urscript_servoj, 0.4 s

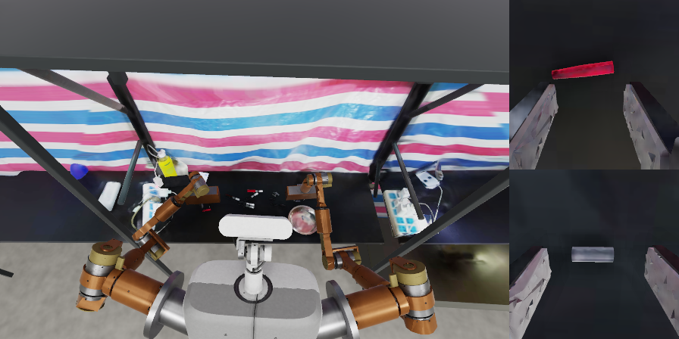R joints 159 -96 -80 -80 -8 105 2, 533 -196 34, 20 3 -98, 13 -99 0, 43. L joints 23 81 -60 -94 -31 117 -62, 456 265 58, 3 -1 -100, 13 -99 1, 30. Camera -132 -15 1280, 55 4 -83, 6 -100 0
servoj([2.7783, -1.6823, -1.3922, -1.3889, -0.1350, 1.8406, 0.0421]) # right
rq_move(124) # right
servoj([0.3954, 1.4191, -1.0507, -1.6466, -0.5454, 2.0381, -1.0798]) # left
rq_move(165) # left

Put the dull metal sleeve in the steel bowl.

servoj([2.7613, -1.6871, -1.3840, -1.3423, -0.1393, 1.7869, 0.0443]) # right
rq_move(127) # right
servoj([0.4004, 1.4195, -1.0520, -1.6459, -0.5458, 2.0367, -1.0818]) # left
rq_move(168) # left
